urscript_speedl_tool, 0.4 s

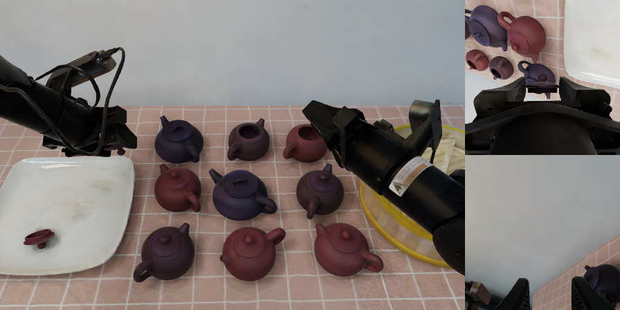R 107 331 378, -55 6 84, 44 86 23, 25. L -187 428 429, 44 82 36, -89 44 10, 45. Camera 554, -1 73 69, 100 1 0

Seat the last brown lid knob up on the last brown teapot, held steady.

speedl(in_tool([0.000, 0.000, 0.000, 0.00, 0.00, 0.00]), a=5) # right
rq_move(193) # right
speedl(in_tool([0.004, -0.102, 0.008, 0.20, 0.02, -0.66]), a=5) # left
rq_move(152) # left
